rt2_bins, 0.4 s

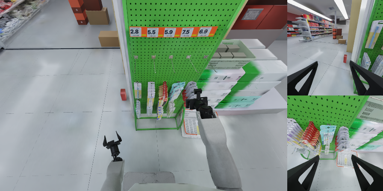R 605 -298 943, 80 -9 -60, 2 -98 18, 89. L 426 318 698, 92 38 0, 38 -92 -2, 89. Base. Camera 161 60 1646, 56 0 -83, 0 -100 0

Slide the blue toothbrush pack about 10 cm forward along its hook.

0 128 128 128 128 128 128 2 128 128 128 128 128 128 3 144 132 120
